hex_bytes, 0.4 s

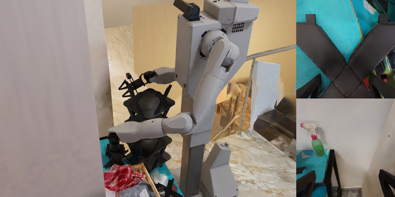R -173 1173 1789, -88 36 -32, -33 2 94, 89. L -201 1435 1445, -1 99 12, 100 1 -5, 65. Camera 1443, 0 56 83, 100 0 0

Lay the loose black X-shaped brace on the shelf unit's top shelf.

8008008008008008000278037EC7EF80C809802E16
